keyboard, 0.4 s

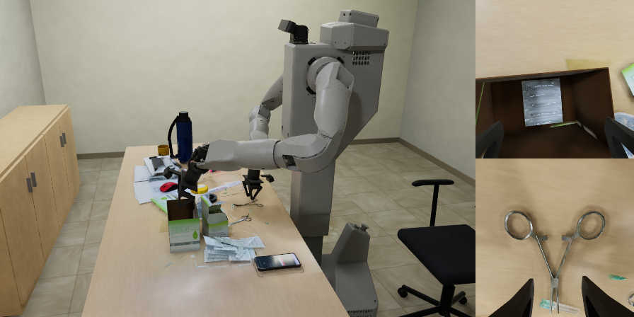R 61 858 1832, -12 99 -5, 37 -1 -93, 42. L -226 714 1508, -47 88 13, -10 -20 97, 88. Camera 904, 0 34 94, 100 0 0

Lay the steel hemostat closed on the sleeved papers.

R> a2 f16 L> z2
